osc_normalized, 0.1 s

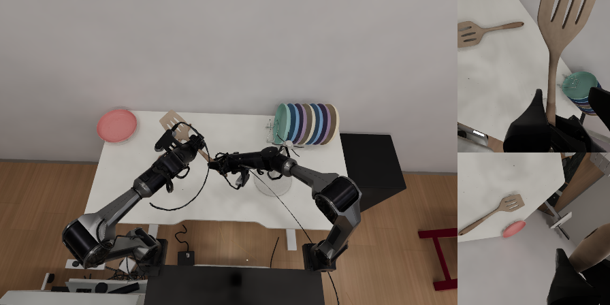R 278 93 284, 10 89 -45, -74 37 56, 20. L 305 158 356, 64 -15 -76, 52 -63 57, 59. Camera -113 41 1141, 46 -1 -89, 3 -100 2

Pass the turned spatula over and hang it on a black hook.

[-0.019, -0.033, -0.054, -0.042, -0.053, 0.030, 1.00, 0.004, -0.001, -0.006, 0.001, 0.000, 0.004, -0.19]
